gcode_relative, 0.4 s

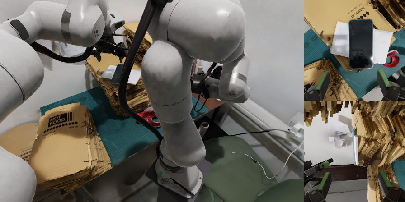R 193 -547 289, 96 27 -5, -5 -1 -100, 91. L 402 -387 398, 24 -29 -93, -82 -57 -4, 91. Camera -122 4 795, 42 -55 -72, -79 -61 0

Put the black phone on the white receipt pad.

T1 G91 G1 X0.0 Y0.0 Z0.0 A0.0 B0.0 C0.0 S90.5
T2 G91 G1 X0.6 Y-1.1 Z-1.0 A0.0 B-0.1 C-0.1 S90.8
